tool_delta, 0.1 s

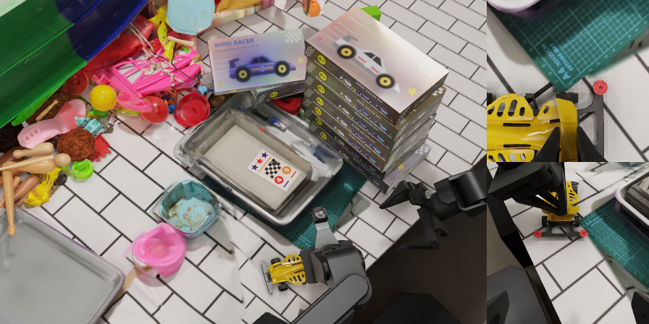R 300 1045 466, -80 57 -17, -22 0 98, 92. L 154 1102 419, -10 91 41, 97 1 23, 12. Camera 1151, 0 86 51, 100 0 0

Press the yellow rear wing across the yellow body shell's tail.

R500500500500500500501 L501501494500500500488
